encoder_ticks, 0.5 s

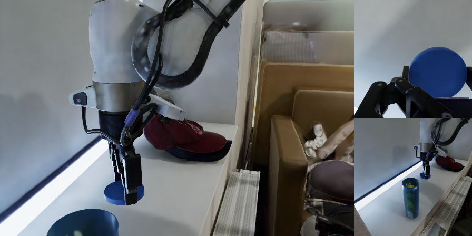R joints -27 26 35 -119 -21 138 -23, 579 78 115, -1 0 -100, -70 72 1, 76. Camera 313 509 420, 33 -89 -30, -94 -35 0
1742,2348,2449,696,1804,3618,1785,76

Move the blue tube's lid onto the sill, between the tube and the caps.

1803,2480,2340,757,1741,3705,1774,48
